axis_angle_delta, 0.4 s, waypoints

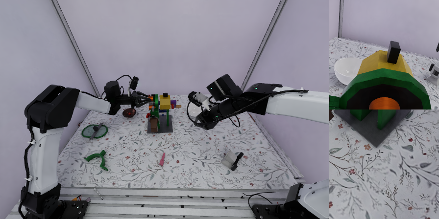R 297 -137 197, 41 39 -83, 71 -70 2, 48. L 454 103 200, 6 -100 -1, -97 -6 23, 26. Camera -74 2 598, 74 3 -67, 2 -100 -2

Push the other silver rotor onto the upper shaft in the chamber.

right position: 0.0 0.0 0.0; rotation: 0.87 0.30 0.39 0.1; gripper: 4.9
left position: 0.1 -0.7 0.0; rotation: -0.11 0.05 0.99 0.5; gripper: 0.0
